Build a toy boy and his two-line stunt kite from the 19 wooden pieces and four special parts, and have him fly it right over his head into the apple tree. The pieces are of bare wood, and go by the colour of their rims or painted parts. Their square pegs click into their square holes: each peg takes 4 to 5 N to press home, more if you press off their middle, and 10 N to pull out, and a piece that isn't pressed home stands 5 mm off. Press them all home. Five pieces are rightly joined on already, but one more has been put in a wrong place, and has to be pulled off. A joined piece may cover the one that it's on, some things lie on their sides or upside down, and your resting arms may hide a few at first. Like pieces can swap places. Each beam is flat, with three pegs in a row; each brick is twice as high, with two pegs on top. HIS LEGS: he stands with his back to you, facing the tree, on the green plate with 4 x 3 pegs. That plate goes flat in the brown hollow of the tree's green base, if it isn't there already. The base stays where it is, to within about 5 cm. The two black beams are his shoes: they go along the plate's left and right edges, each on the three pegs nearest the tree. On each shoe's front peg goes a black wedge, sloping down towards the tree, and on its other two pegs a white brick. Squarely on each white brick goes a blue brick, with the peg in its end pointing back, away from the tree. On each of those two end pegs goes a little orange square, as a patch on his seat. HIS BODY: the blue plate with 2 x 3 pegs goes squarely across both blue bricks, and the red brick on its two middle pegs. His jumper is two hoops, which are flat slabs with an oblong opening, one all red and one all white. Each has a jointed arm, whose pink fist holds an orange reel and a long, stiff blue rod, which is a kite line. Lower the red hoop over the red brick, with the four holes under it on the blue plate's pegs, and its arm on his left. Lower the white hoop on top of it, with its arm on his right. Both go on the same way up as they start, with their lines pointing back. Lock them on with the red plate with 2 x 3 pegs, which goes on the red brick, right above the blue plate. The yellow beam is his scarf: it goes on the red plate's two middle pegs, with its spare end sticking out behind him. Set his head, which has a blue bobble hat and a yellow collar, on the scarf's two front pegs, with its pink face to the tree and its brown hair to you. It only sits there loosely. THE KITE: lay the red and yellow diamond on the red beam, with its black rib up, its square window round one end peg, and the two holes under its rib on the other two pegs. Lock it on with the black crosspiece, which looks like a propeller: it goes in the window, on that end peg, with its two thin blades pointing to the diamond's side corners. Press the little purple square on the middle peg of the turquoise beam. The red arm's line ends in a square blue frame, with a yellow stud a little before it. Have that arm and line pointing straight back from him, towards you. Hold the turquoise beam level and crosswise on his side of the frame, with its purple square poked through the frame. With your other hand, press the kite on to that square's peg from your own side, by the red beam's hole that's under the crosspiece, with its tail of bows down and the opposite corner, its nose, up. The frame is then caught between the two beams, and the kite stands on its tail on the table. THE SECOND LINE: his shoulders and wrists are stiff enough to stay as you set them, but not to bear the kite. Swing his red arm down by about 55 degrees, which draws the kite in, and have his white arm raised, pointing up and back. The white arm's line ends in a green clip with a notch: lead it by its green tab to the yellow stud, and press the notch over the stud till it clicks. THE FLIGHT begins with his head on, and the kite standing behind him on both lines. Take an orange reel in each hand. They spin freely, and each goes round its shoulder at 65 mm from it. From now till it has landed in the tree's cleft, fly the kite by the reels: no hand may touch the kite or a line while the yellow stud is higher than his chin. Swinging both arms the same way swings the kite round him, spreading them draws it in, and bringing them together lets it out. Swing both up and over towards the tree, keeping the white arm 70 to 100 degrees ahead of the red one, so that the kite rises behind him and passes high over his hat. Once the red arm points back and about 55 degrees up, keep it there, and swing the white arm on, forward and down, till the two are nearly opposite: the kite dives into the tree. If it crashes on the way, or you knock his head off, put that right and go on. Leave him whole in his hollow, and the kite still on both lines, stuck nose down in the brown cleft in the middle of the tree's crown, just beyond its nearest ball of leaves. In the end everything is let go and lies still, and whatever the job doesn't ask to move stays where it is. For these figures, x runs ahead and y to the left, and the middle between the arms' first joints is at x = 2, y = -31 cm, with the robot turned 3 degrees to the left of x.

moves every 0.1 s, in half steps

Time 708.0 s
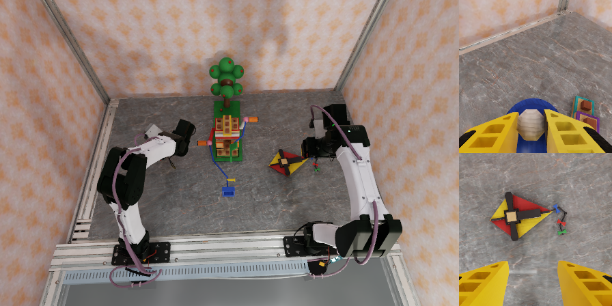C559 R570688364499592540600500504046 L420718391428553545552497585022

L491496487495500506490
L492496489495500506490
L492496489496500504490
L494496490
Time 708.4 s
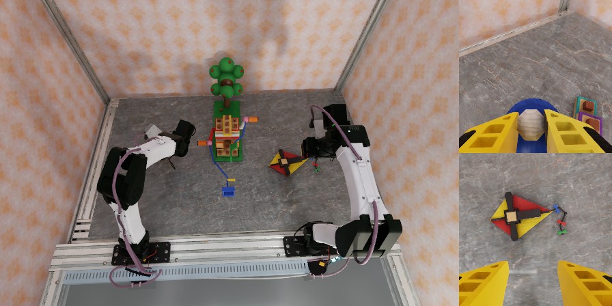C559 R570688364499592540600500504046 L419718391428553545552497586022

L494496490
L493496492
L495494493
L495494493
L495494493
L495494493
L495494493
L495494493
L495496493
L496496494
L497494496
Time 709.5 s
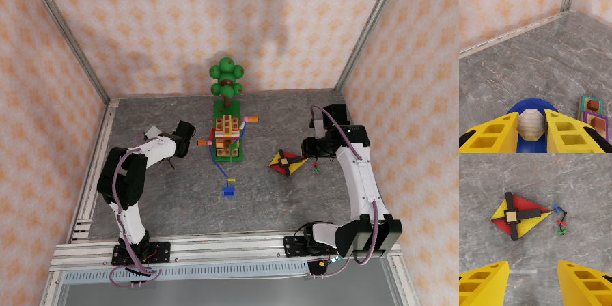C559 R570688364499592540600500504046 L419719390427552544552500586022

L498492499
L498492499
L500492500
L500498500
L501502498
L501508498
L501510498500500500490
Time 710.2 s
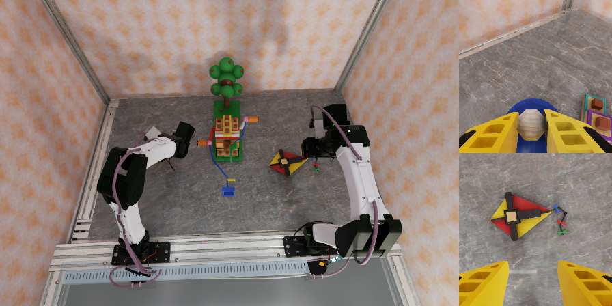C559 R570688364499592540600500504046 L418719389427553543552501586022

L502512501
L504514502
L504518500
L505520503502498501490
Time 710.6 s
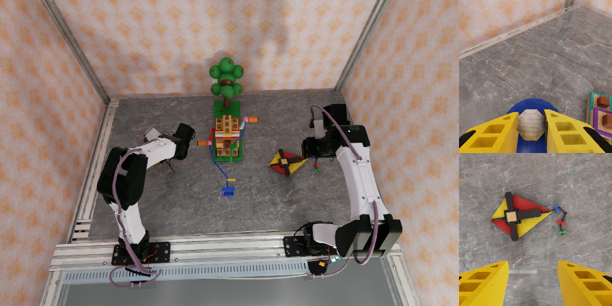C559 R570688364499592540600500504046 L418721388426553542552503586022

L508516506
L507514508
L507510508
L506510510
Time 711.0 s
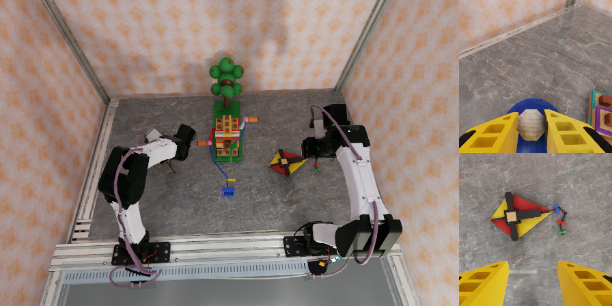C559 R570688364499592540600500504046 L418722387426552542551504586022

L506510510
L506510510
L506510510
L507510508
L505510507
L504510509
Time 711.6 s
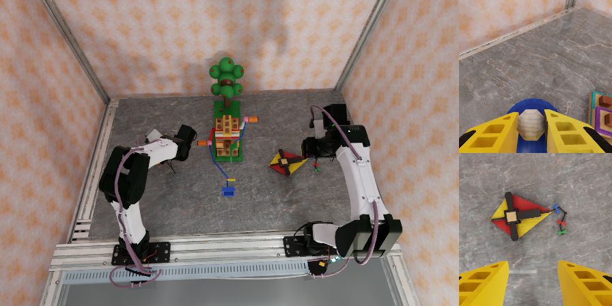C559 R570688364499592540600500504046 L418722387425551542551504586022

L504510509503500495490
L504510509503500495490
L504510509503500495490
L503506504501500498525
L500500500500500500525
L500500500500500500521
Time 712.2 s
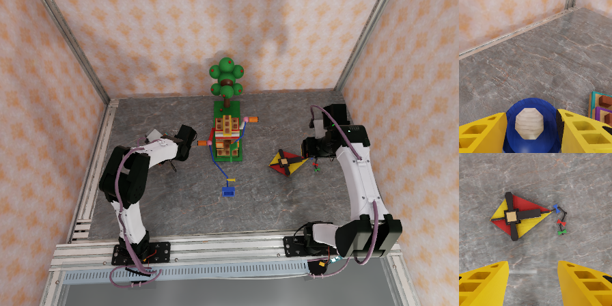C559 R570688364499592540600500504046 L418722388425550542551504586045

hold
R493510474505496489500 L510472498504500497500
R487520449512494477500 L522444495506500496500
R487524440513494473500 L526432497509500496500
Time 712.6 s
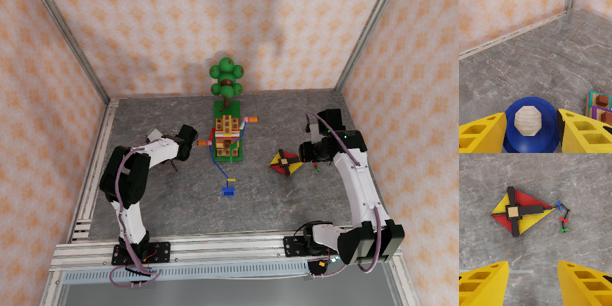C559 R567690360501591541599495509046 L420720388425550543551503586045

R500530437521498468500 L525420490504502496500
R513540446523502462500 L517416479498502495500
R517538462518504469500 L509428478
R524536470524506470500 L498428477485506495506
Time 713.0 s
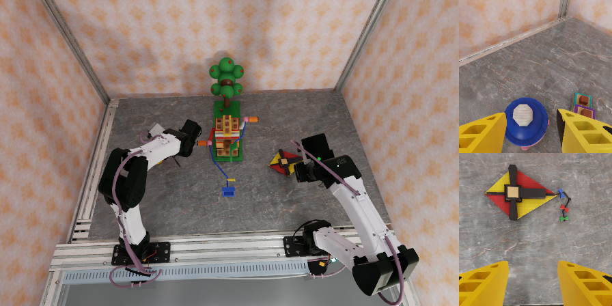C559 R565696350511587548597480515046 L423712388426550544552502585047

R529538472532506467500 L489432472472510493506
R529552465538502465500 L482428469462516490500
R533550470544504466500 L479424465454522488500
R532526494551510474500 L472426457451526487500
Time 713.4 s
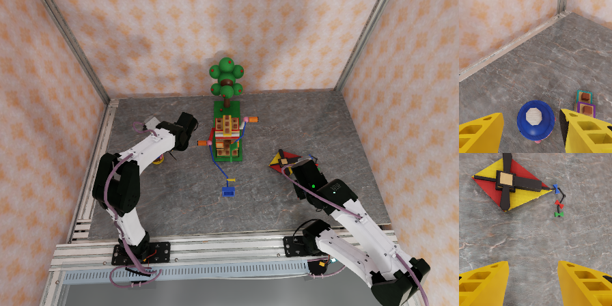C559 R566706342519577561592464517046 L422703386430557542557512581051

R527506509554512482500 L473428451448530488500
R514462529552518495500 L478438446451530487500
R504434542547520504500 L485442445455530487500
R497420546544522511500 L488450447460528487500
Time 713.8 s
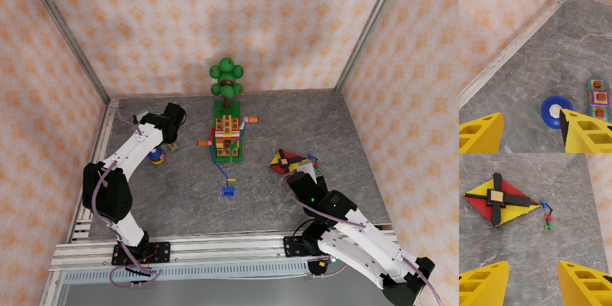C559 R567703345523563574591459507046 L418695381436567537567525570051

R490406547542520514500 L491460451462530486500
R483400547540518518500 L493466456463530484500
R486410542537516516500 L495472462468528484500
R488410538536516518500 L500482469468528484500
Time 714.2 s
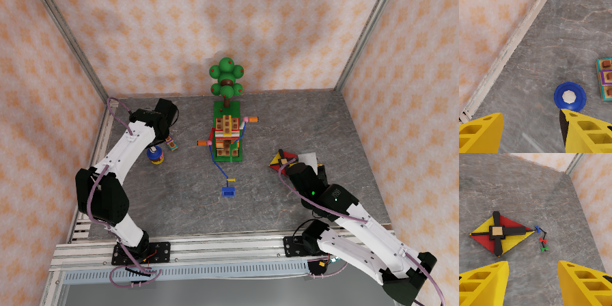C559 R564692350523554581594465497046 L416693378441574532574533559051

R487408536538516519500 L503492472469530482500
R488408534537516521500 L503496477470528483500
R487404531538518523500 L505498480471530481500
R489402530538518523500 L508500484470530480500
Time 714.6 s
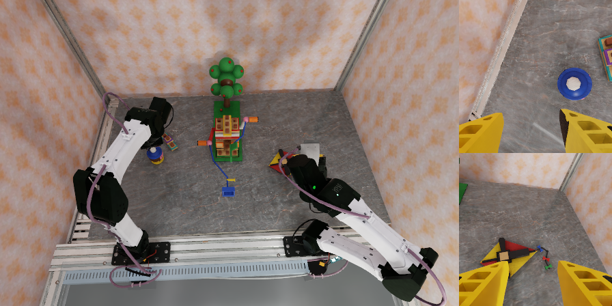C559 R561679356522543587596476487046 L416694376448581527582537544051

R491408527536516522500 L509500487472528479500
R493406523535518524500 L510502485472530479500
R493402523536518527500 L512508486470534479500
R495410520532516525500 L512508484472532479500
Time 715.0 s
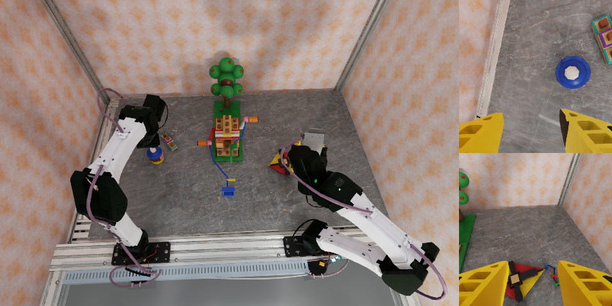C559 R558668359522535591597487481046 L415694375455586524587537531051

R496410518533518528500 L513506487473534478500
R496406516535518529500 L515504487474536476500
R497414514531516527500 L517504488478532478500
R498412513533516528500 L517504488478534476500
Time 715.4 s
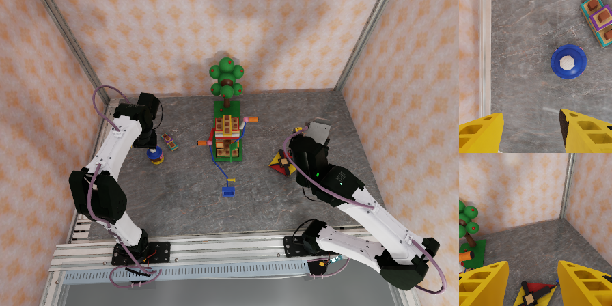C559 R556654362524524594597504475046 L415696375464591520593534514051

R499406511534518530500 L520504487478538473500
R501418507529516528500 L517500488481534475500
R501414507531516531500 L519498489482536473500
R503412504532516534500 L521498488481540471500
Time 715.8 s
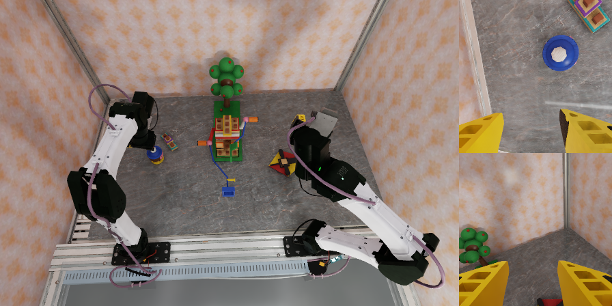C559 R555642364526515595594519471046 L415697374473595517596528498051

R504426502528514529500 L521498490485534472500
R504418502529516532500 L523496489486538471500
R504414500530516535500 L526494488487542469500
R504432500523514529500 L525492490489534472500
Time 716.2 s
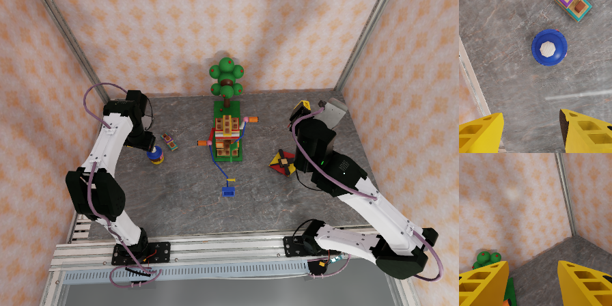C559 R554630365529507595589535470046 L416697374482597515596520482051

R506430496526514533500 L524490492490538470500
R507428495527516536500 L527490491491542469500
R508414493530516542500 L527488491494548463500
R512408490533516546500 L530486490495552462500
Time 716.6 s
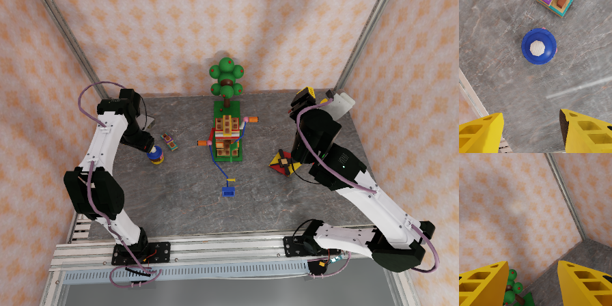C559 R553619366534501594580552471046 L416697374493599514593512465051

R512414490532516547500 L531482491497554461500
R513420488530516546500 L534478495500554460500
R513422487530516548500 L534476495504554460500
R514428485528514547500 L535472493507554459500
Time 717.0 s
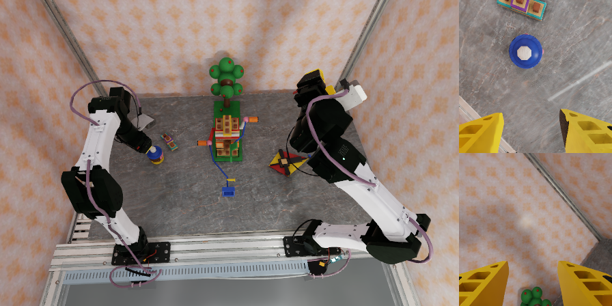C559 R554606366540494591565572476046 L416695374507599513584501446051

R514436485527514549500 L535470493510554458500
R514440485525512548500 L536466495512554457500
R509450487524510546500 L536470500517554457500
R503460490522508542500 L535472502518554455500
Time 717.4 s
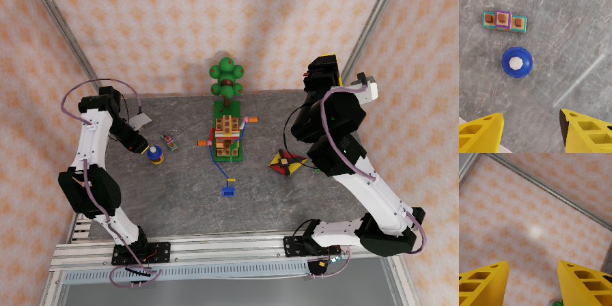C559 R556596364547493588544588484046 L417694375522596515569495428051

R475494505510502521500 L532492512518550455500
R452520521501496503500 L530510521518548455500
R451530522495494493500 L529510519515538461500
R441548529490490479500 L528514521517534462500
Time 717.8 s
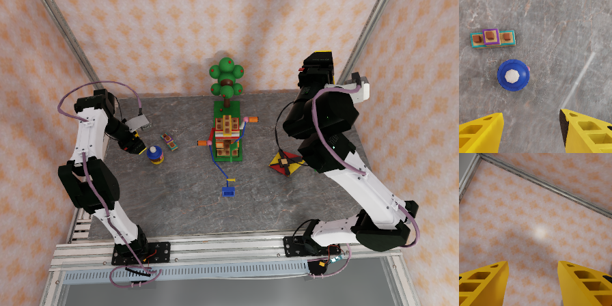C559 R552596365548493588539591487046 L417697377536593512554490416051

R433558531487488473500 L526516524520532461500
R421568537483484467500 L522524527520532461500
R415568536485480463500 L517532529521530459500
R412574537484478461500 L516532530525530459500
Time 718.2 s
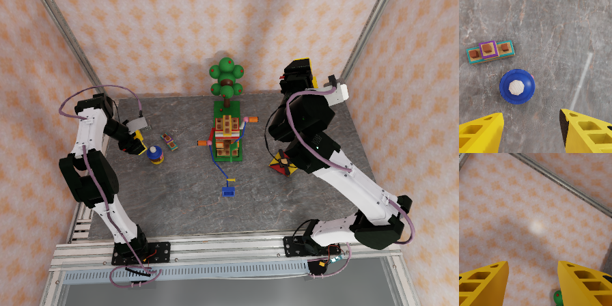C559 R543605370543493590549585483046 L416704381546588511541490409051

R414576533484478461500 L515526528527526460500
R416574530485478463500 L514522529529526459500
R418574526485476463500 L513520529531524460500
R423576524485478463500 L512520526531522460500
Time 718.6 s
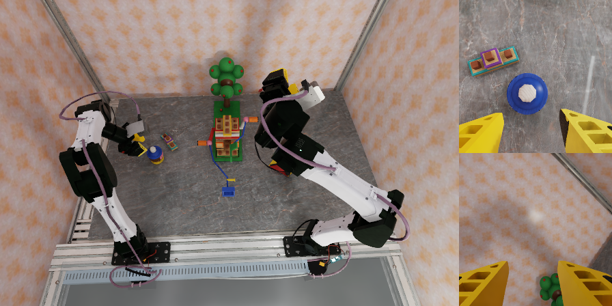C559 R533615374534494594563576482046 L414711385556582513530495405051

R422582522485478463500 L516506517524516465500
R423588520486476462500 L521492512520510470500
R425586516485476463500 L523480507515506474500
R428586514487478464500 L522478504512504475500
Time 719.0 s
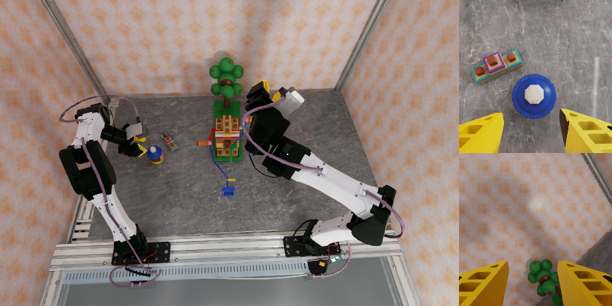C559 R524626376525496597575564483046 L414713386560579515524499403051

R432586511486478466500 L521480502509502478500
R436590508486478466500 L520480501507500477500
R437592505486478466500 L520482501505500476500
R439596501487478464500 L521482499505500476500
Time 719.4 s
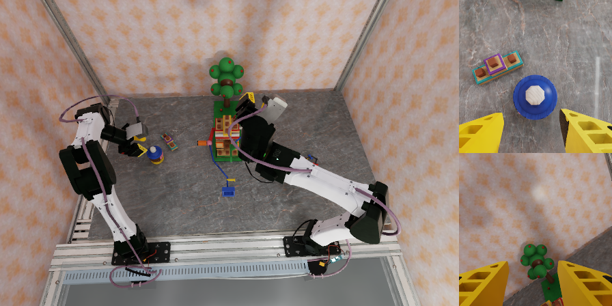C559 R516638378516500599585551486046 L414713386561578515524500403051

R442596500487478467500 L521482499504500478500
R445596497487478467500 L521482499504500478500
R449596495488478470500 L521482499504500478500
R453594492488478470500 L521482499504498478500
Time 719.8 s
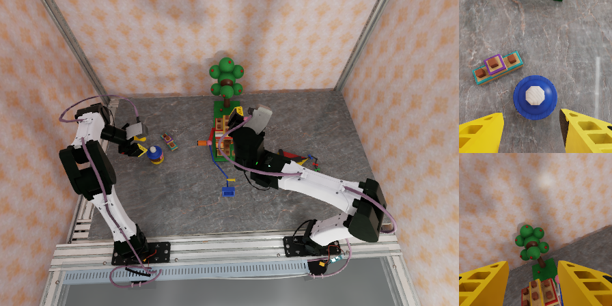C559 R510652377507505600593536491046 L414713386561578515523500403051

R456596489488478470500 L521482499504500478500
R458598486488478470500 L521482499504500478500
R461596485488478470500 L521482499504500478500
R464598482487478471500 L521482499504498478500
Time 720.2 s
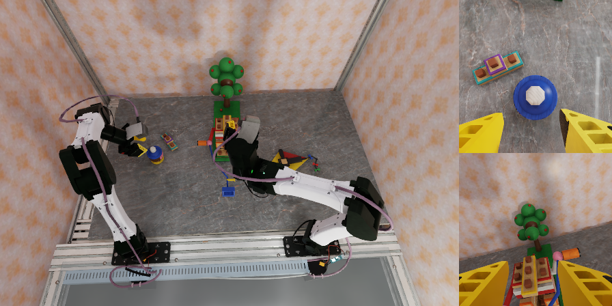C559 R505665376498512599597522499046 L414713387561578515523501403051

R470598480489478472500 L521482499504498478500
R474592480489480472500 L519482498504498479500
R479570485493484479500 L516482499505498480500
R483558485495486484500 L515482501505498480500
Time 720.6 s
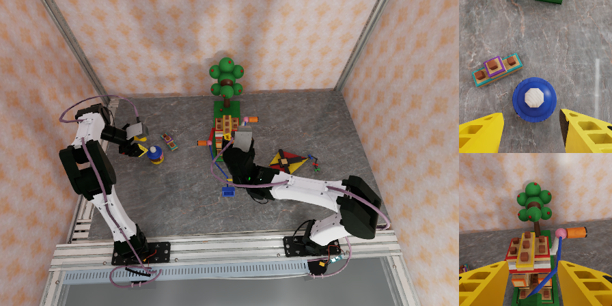C559 R502677374492518598599510506046 L415713386562577515523500403051

R486552484496488487500 L515482501504500482500
R488552483496488487500 L515482501504500482500
R490548484496490487500 L515482501504500482500
R491542487497492487500 L515482501504498482500
